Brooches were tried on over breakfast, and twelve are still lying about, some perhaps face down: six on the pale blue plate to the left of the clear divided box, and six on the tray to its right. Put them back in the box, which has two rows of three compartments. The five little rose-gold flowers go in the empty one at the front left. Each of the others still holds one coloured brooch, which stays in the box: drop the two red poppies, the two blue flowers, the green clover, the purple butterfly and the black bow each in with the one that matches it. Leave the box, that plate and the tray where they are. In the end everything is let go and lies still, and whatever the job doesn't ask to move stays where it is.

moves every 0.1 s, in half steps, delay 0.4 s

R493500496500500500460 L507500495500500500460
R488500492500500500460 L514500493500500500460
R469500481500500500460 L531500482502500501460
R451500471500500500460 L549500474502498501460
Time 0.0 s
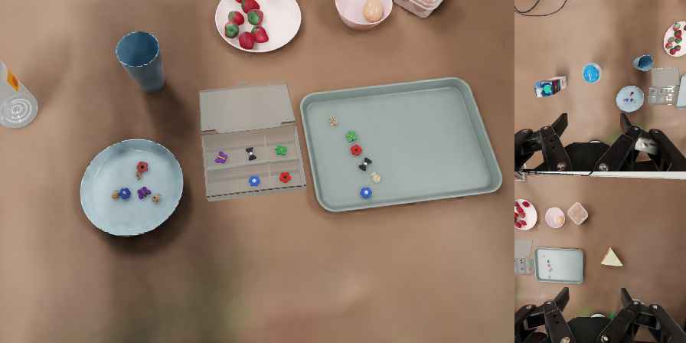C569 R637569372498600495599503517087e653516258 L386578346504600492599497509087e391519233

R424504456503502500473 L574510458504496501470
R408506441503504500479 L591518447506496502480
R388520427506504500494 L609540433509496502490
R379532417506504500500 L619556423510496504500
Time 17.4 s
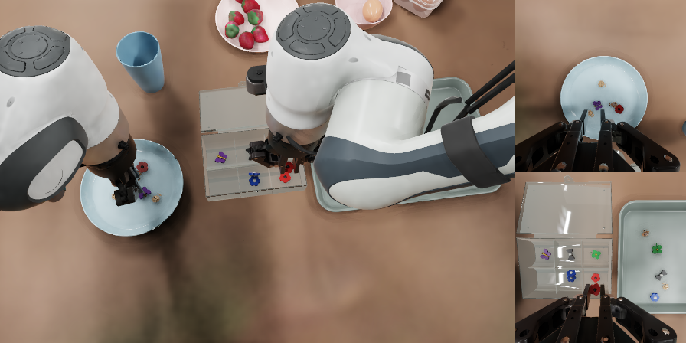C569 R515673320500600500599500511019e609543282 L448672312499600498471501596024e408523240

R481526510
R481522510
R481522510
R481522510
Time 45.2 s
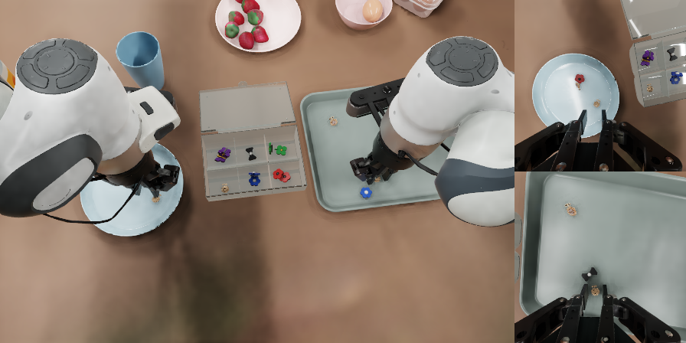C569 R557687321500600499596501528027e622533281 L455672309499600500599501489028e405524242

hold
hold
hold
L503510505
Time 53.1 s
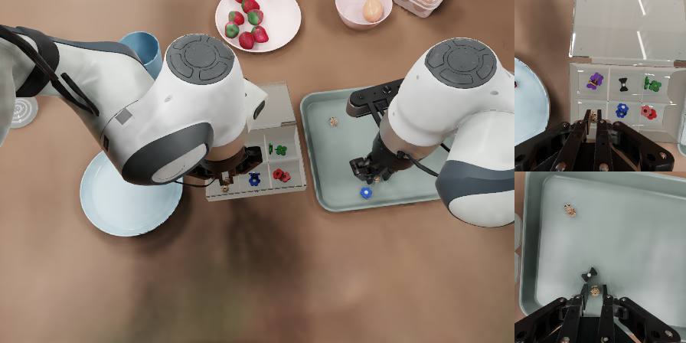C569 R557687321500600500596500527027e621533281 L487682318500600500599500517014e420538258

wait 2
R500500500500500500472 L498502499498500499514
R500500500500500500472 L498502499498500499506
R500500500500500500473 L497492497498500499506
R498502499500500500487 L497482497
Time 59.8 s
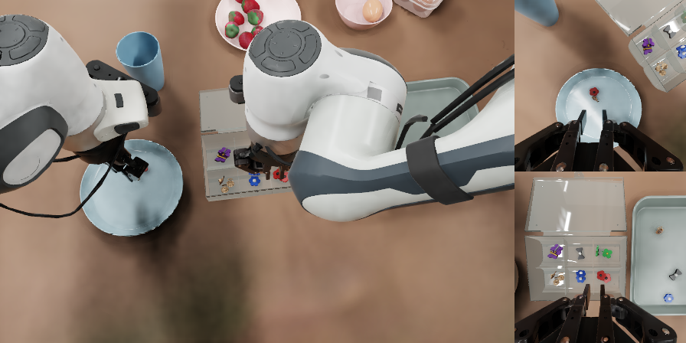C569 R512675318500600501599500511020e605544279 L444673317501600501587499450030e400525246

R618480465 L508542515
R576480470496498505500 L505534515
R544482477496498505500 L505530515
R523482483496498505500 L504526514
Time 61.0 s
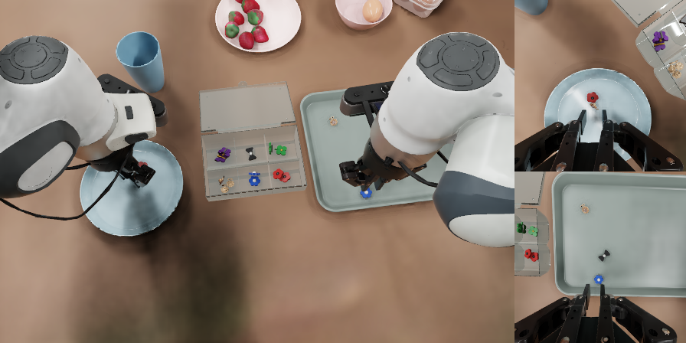C569 R550674312501600500599499514020e624526270 L444682318501600500587499451030e401529254

R497504500 L497496500
R496504502 L497492497
R496504502 L497492497
R496504502 L495492496
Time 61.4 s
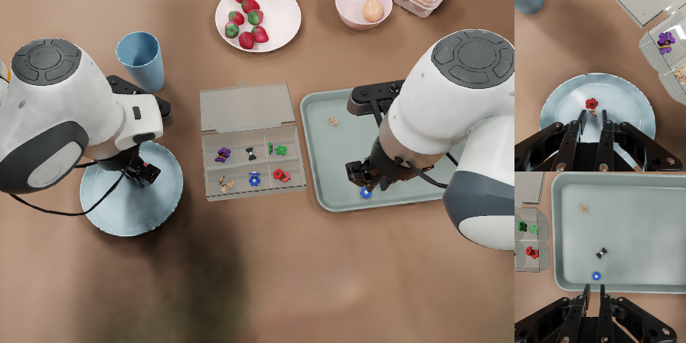C569 R551672311500600500599500514020e626525269 L445685319500600500587500451030e402532257

R496504502 L495492496
R496504502 L495492496
R496504502 L495492496
R496504502 L495492496
R496504502 L495494496
R496504502 L497496495
R496504502 L495498493
R496504502 L497498495
R496504502 L498500496
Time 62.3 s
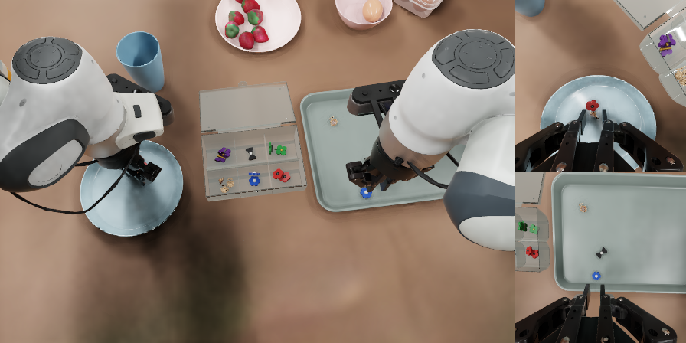C569 R552672311500600500599500514020e626525268 L445685320500600500587500451030e402532257

R496504502
R499502502
R499502502
hold
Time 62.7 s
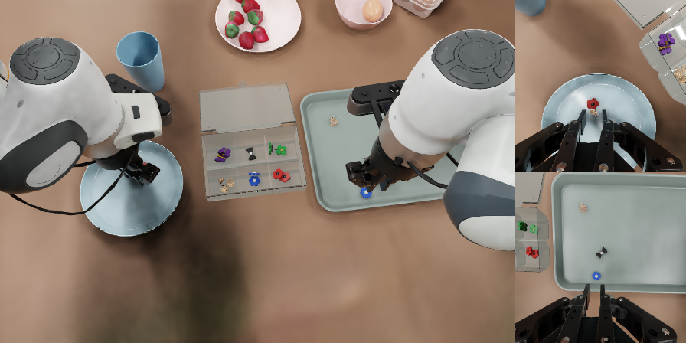C569 R551672311500600500599500514020e626525269 L445685320500600500587500451030e402531256

hold
hold
R500506503500500500515 L500500500498498499470
R499514507500500500515 L500500500498498499470
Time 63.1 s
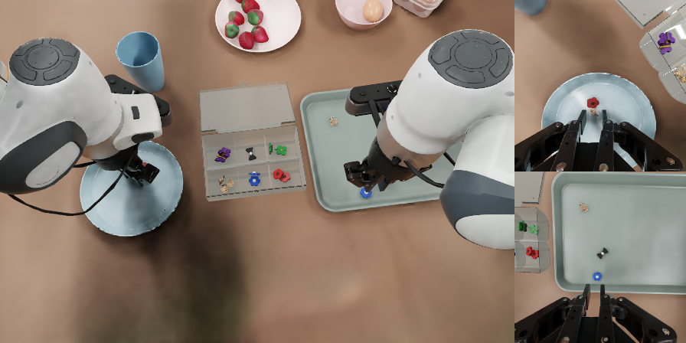C569 R551673312500600499599500514020e625525269 L445685319500600500587500451030e402531256

R498530511500500500515 L500500500498498499471
R500544516 L503500500498500499486
R501554514 L503498497498500499491
R502558513 L504496495498500499491
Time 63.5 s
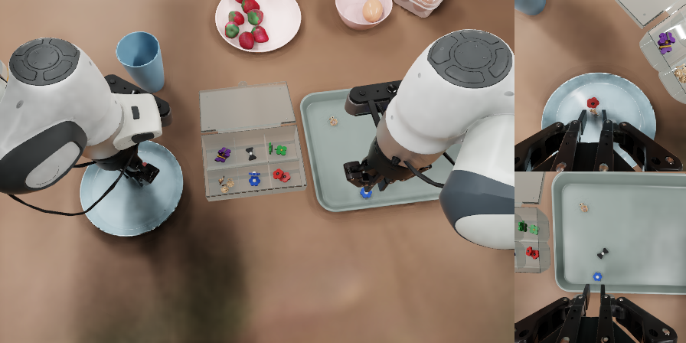C569 R551673312500600499599500514027e625526270 L445685319500600500587500451021e402531256

R502554510 L500478494500500500491
R503546508505496497500 L498460493
R505534507505496497500 L512440492499494502491
R503524505505498497500 L525426490497486500491
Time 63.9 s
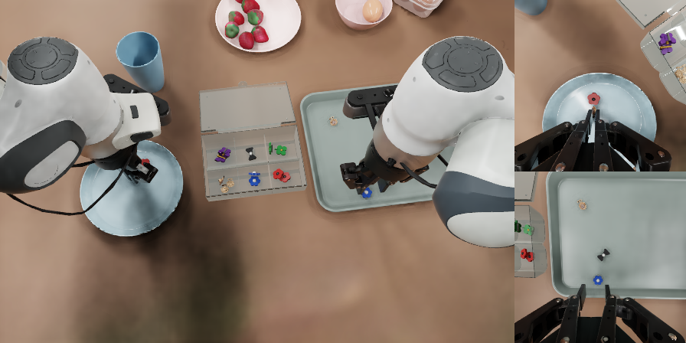C569 R550678312499600498599501513035e623528273 L445684319500600500587500451008e402531256

R503514505505498497500 L560434489497472500491
R503506505507498498500 L587448488500460500491
R503502505508498497500 L622470487500446500491
R505500504508498497500 L648488485498438499491
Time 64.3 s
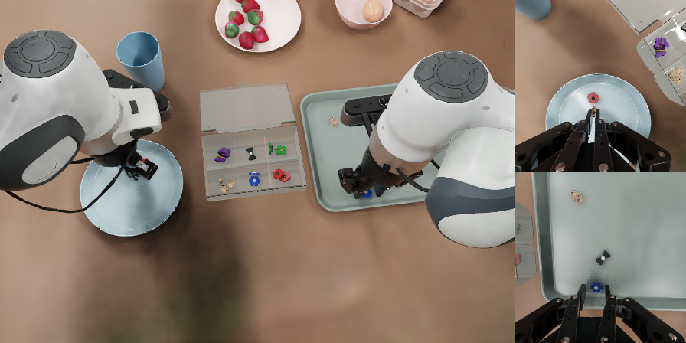C569 R551685312499600497599502513035e620532277 L446680319500600500588500453008e401529253

R503500503505500497500 L659500487497436497491
R503500503505500497500 L659510490494436498491
L638520500494442498491
L618526507494450498491
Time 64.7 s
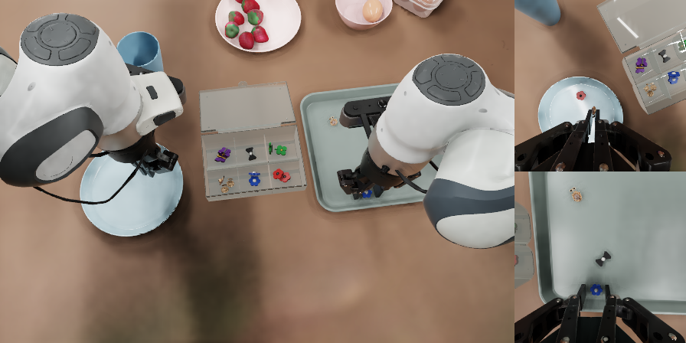C569 R551686313498600497599502514035e619532277 L457672317499600502596501472008e404527248

L582540513494464498491
L554548515493478499491
L529558515494488500491
L517564514494494500491
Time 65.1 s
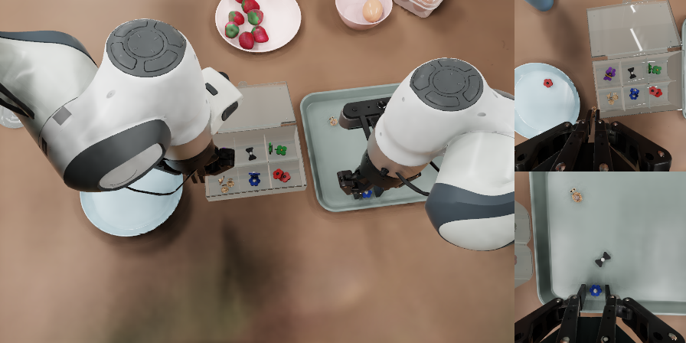C569 R551686313500600499599501514035e618532277 L479669314500600502600500503008e412529249

L512560513
L514554512
L516544512
L516534512
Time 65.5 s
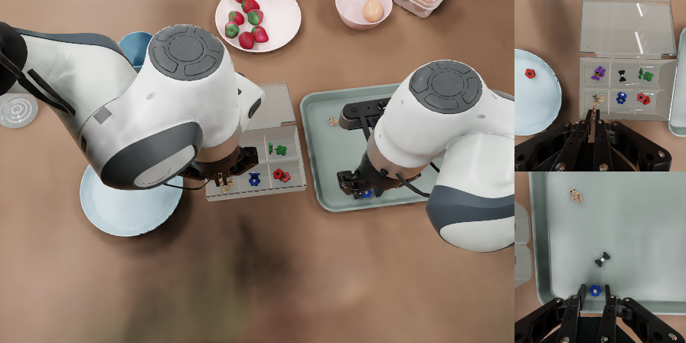C569 R551687313500600500599500514035e618532277 L486673314500600501599500515008e416532253

L517526514
L515520516
L515520516
L514520515
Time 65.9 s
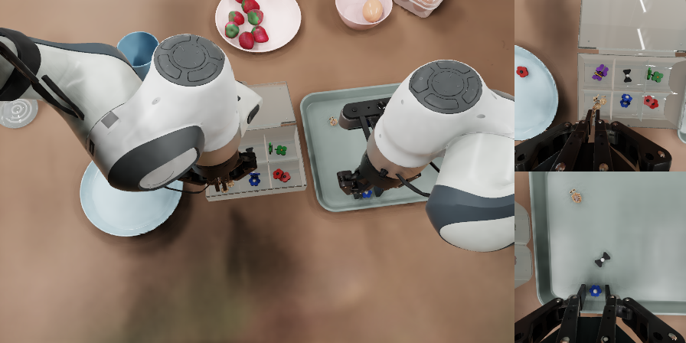C569 R551687313500600500599500514035e618532277 L485679313500600498599500516008e417535256

L514520515
L514518512
L511516509
L506510505
L502504504
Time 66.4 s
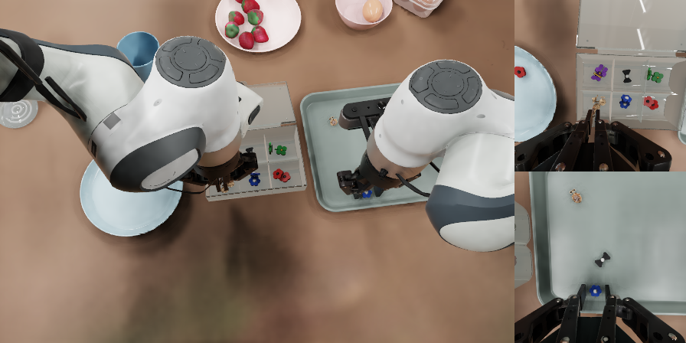C569 R551687313500600500599500514035e618532277 L486679314500600499599500516008e418536256

L497498503
L496494502
L496494499
L496494499
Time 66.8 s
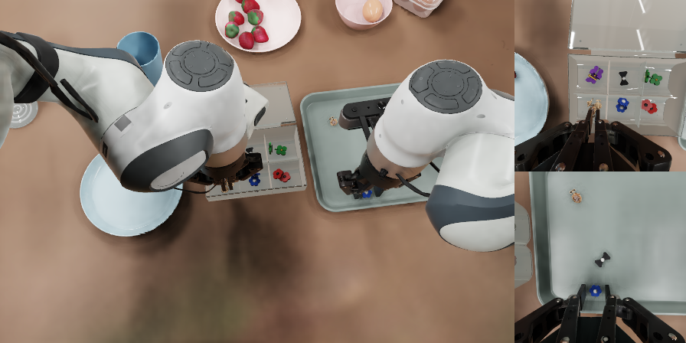C569 R551687313500600500599500514035e618532277 L488682315500600499599500516008e420537258

L494494498
L495494496
L495494496
L494494498
L494494498
R503500497500500500464 L495494496500498500514
R503500497500500500464 L494494495500498500507
R504500498500500500465 L492486493500500500507
R504500498500500500480 L491478492
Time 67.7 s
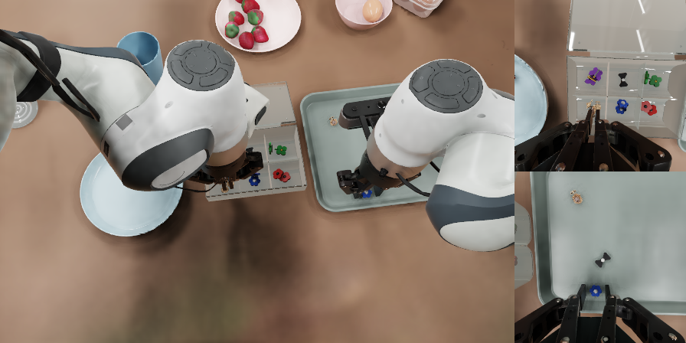C569 R551686313500600500599500514035e618532277 L488682316500600499599500516008e420538258

R505490497500500500480 L487462494500504500500
R507478495500500500480 L483450496500506500500
R505456494 L455452500497520500500
R502436494 L432458505496534502500
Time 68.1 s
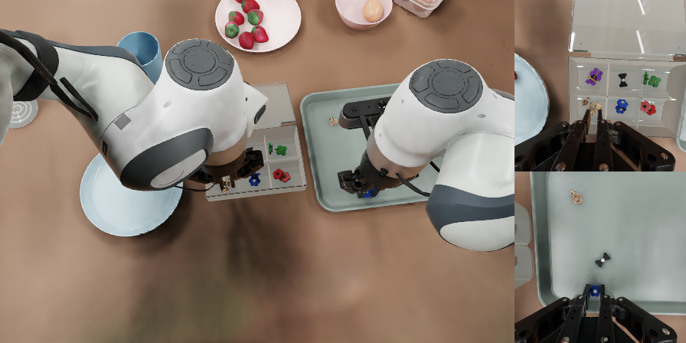C569 R551686313500600500599500514020e618532277 L487681316500600500599500516015e420537257

R479426497 L397474512494552500500
R455424500 L375486516494562500500
R412444504 L362496516494568500500
R377466507494504500490 L362498516494570498500
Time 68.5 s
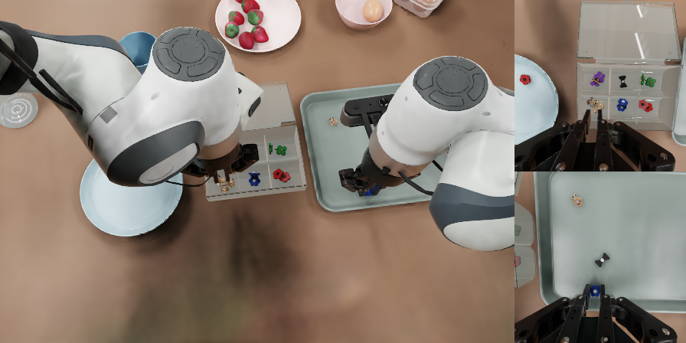C569 R551684314499600501599501514020e620531275 L484675317500600502599500512015e417534254

R343490510493506499490 L380496513495566496500
R322510510492506501490 L399492513497560495500
R312528512490504499490 L437490506500544494500
R311540517490504499490 L466490500500532494500
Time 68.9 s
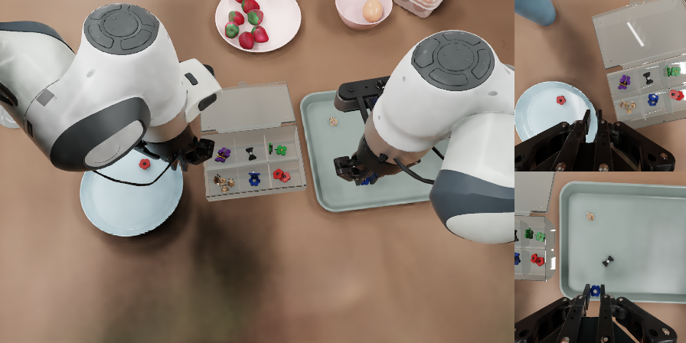C569 R546672315500600503599500515020e622528272 L465673321498600501599502483015e408530252

R333544519491504498490 L494492495500520494500
R350542521493504499490 L509494492500512494500
R389548518494504498490 L515496495500508494500
R419550514 L514496496500506494500
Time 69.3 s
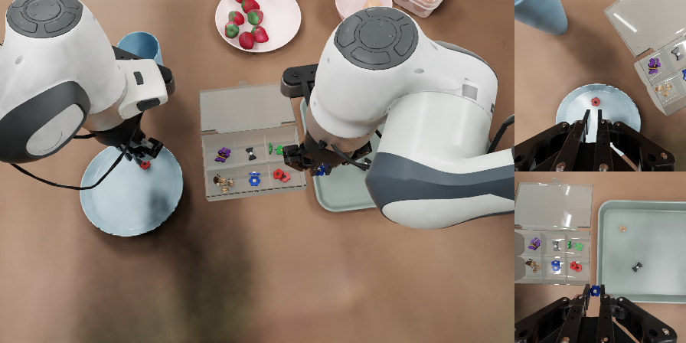C569 R524667317499600503599500514020e615533274 L447673324498600500591502458015e401528251

R450558509 L511496499498506496500
R469564505 L510496498498506496500
R480564501 L510496498498504496500
R484560500 L508496499
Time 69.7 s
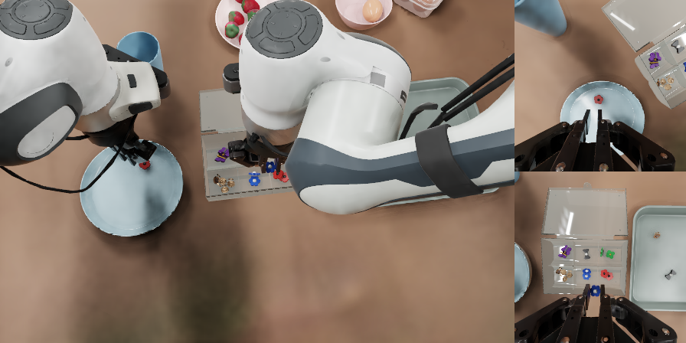C569 R505669319499600501599501513020e604544279 L446672324498600500589502454015e401527250

R483548498 L506498500
R483540498
R482532500
R482528500
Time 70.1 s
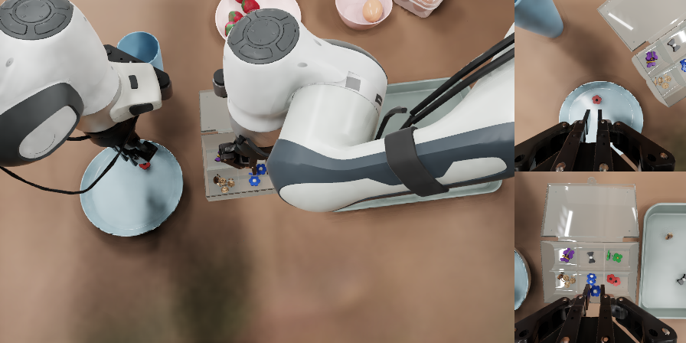C569 R503675320500600500599500512020e600550281 L447672324499600500587501451015e401527250

R480528501
R482528500
R482528500
R482528500
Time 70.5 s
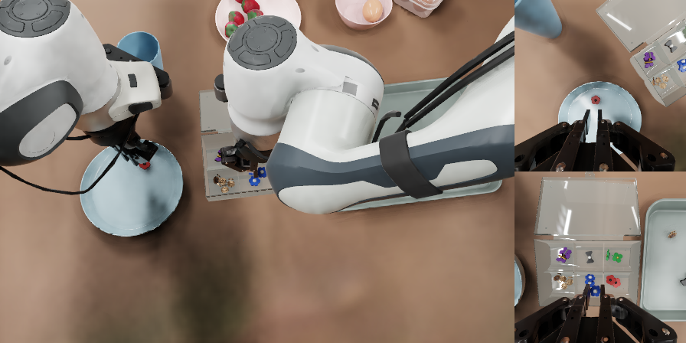C569 R503677320500600499599500512020e600551281 L447672324500600500587500451015e401527250

R482526500
R484520500
R490510502
R496502502
R502494501
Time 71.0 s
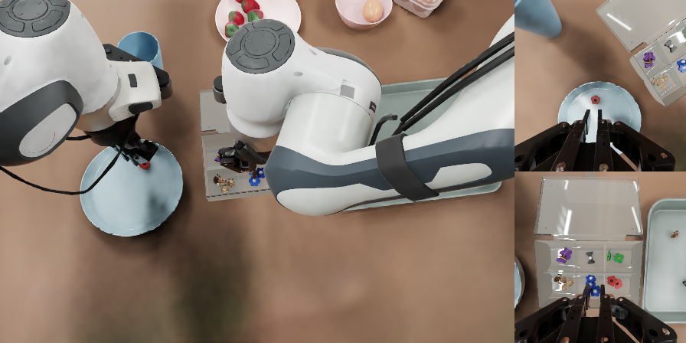C569 R502678320500600500599500512020e599552281 L447672324500600500587500451015e401527250

R504492498
R505494497
R505494497
R507494495
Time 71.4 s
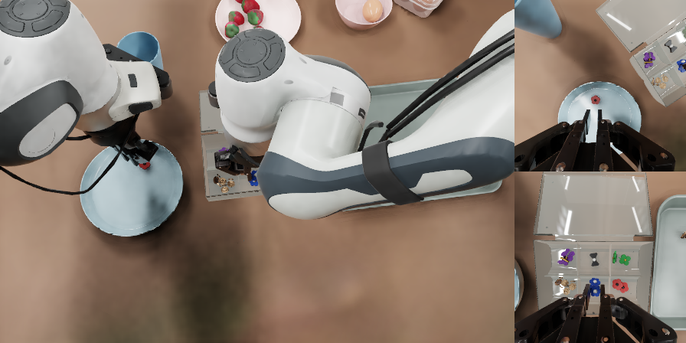C569 R500681320500600500599500512020e597555281 L447672324500600500587500451015e401527250

R507494495
R507494495
R507494495
R507494495
R507496495
R507498495
R507498495
R505500497
hold
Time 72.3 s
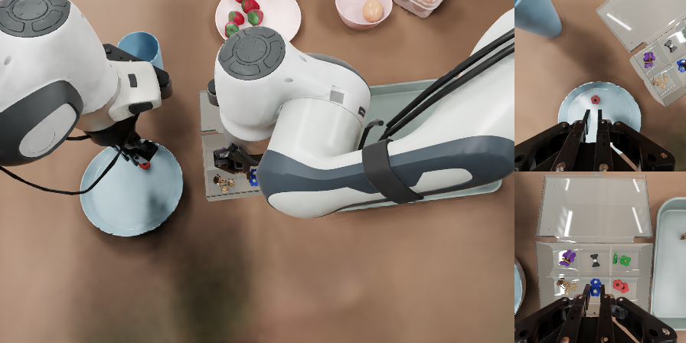C569 R500681321500600500599500512020e597554281 L447672324500600500587500451015e401527250

hold
hold
hold
hold
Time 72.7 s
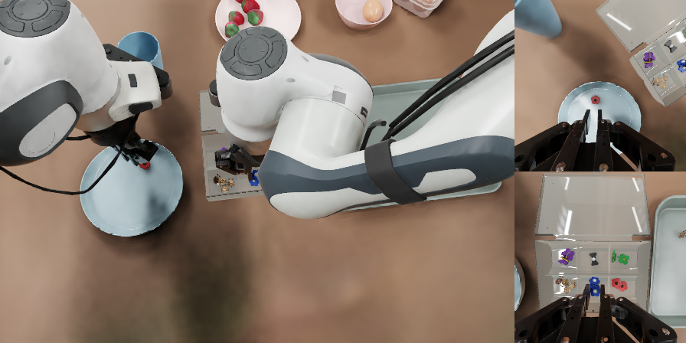C569 R501680320500600500599500512020e597554281 L447672324500600500587500451015e401527250

hold
R498500499500498500514 L500500503500492500521
R498500499500498500507 L502500504500486500521
R500490497500498500507 L505500510500468500520
R503482497 L507500514500454500507
R510464498500502500500 L508508518500446500500
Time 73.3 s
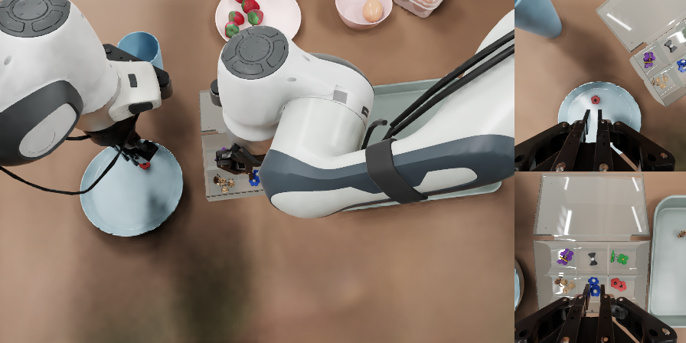C569 R501680320500600500599500511020e597554281 L447672324500600500587500452016e401527250

R517452499500506500500 L510518519500444500500
R547454504500518500500 L511534518499456502500
R574462506500530500500 L511550515499468502500
R614478512500548500500 L509560513500482500500
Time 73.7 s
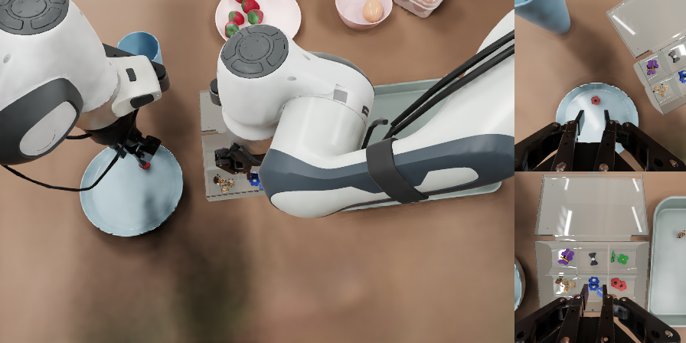C569 R501679320500600500599500511027e598553281 L448671324500600500594499465036e401527250

R640488515501560498500 L505564512500490500500
R659494518503568500500 L502560513500494503500
R670496517504574501500 L500554513
R663494514506572502500 L500542513
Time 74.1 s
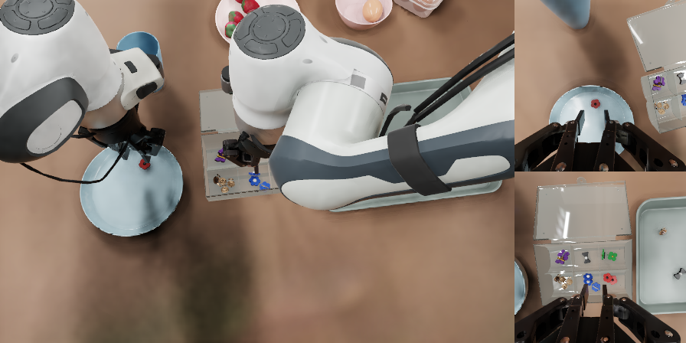C569 R506673321500600499600500503027e602547279 L448674325501600499599499485036e402528252

R655492510505568504500 L498532511503500505500
R627490506505558504500 L498522511505500504500
R602490504505548504500 L495516512505500504500
R558490503505532504500 L495512512505500507500
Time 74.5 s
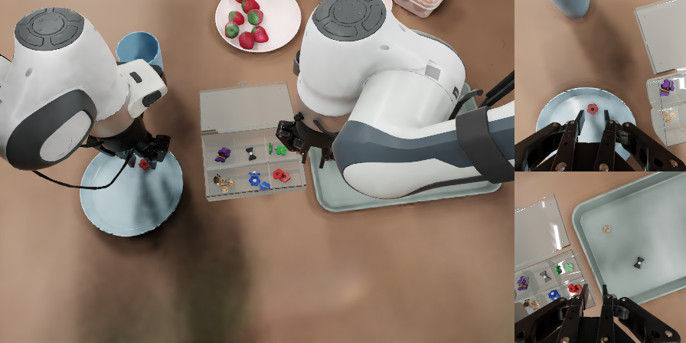C569 R529674324502600498595498470027e611537277 L449681325502600498599498488036e403532257

R524492500505518504500 L494510510505500507500
R500492500505510504500 L494510510503500505500
R490494502505506504500 L495510509503500505500
R488496505503504503500 L496510510
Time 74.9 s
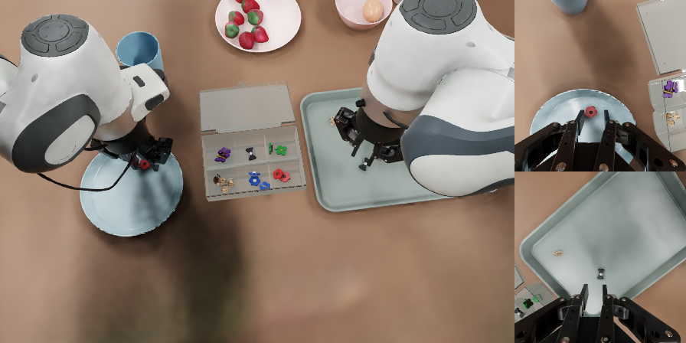C569 R550673326502600498583498445027e620530273 L449683325503600498599497489036e403533259

R488496505503504503500 L499508507
R489496504 L502506504
R490496502
R494498500
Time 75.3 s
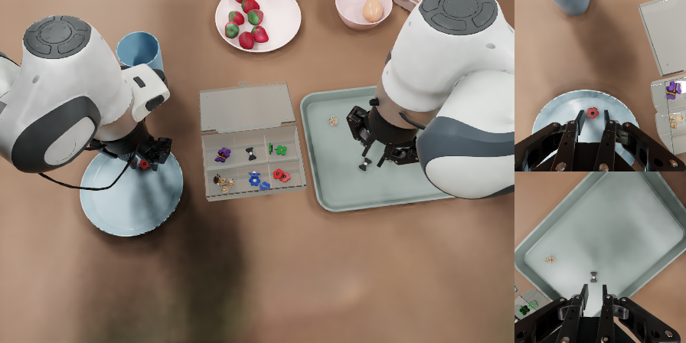C569 R553673326501600499581498441027e622528272 L449684326501600499599499489036e403533259

hold
hold
R502498504
hold
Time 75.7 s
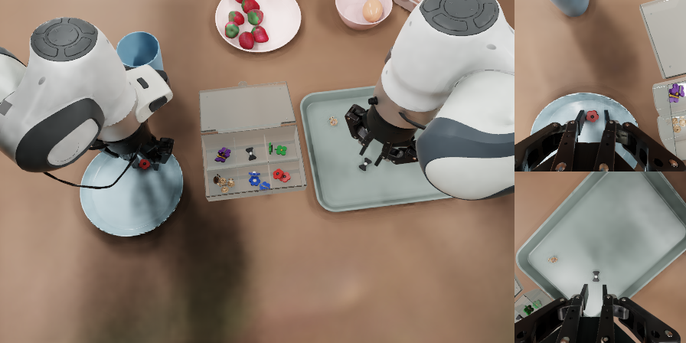C569 R551673326500600499580500440027e622528272 L449685326500600499599500489036e404534260

hold
hold
hold
hold
